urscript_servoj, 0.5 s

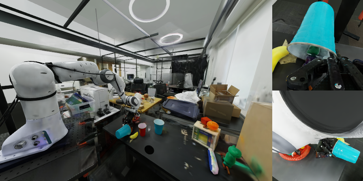R joints 19 80 -13 -65 3 89 -21, 447 38 52, -77 -31 -55, -44 89 11, 8. Camera 175 -564 559, 57 80 -21, 81 -58 -1
servoj([0.3358, 1.3907, -0.2236, -1.1343, 0.0441, 1.5472, -0.3742])
rq_move(233)

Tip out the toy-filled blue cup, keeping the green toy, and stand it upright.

servoj([0.3484, 1.3292, -0.2240, -1.2468, 0.0419, 1.6095, -0.3750])
rq_move(255)
